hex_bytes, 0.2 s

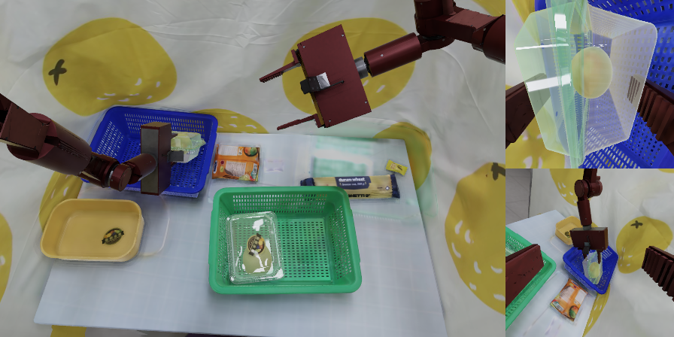R 44 495 449, -90 42 -12, -34 -52 79, 91. L -220 763 525, 10 70 71, -8 71 -70, 68. Camera 890, 0 86 52, 100 0 0

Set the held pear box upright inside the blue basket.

8008008008008008000008037C47F88257F782B000
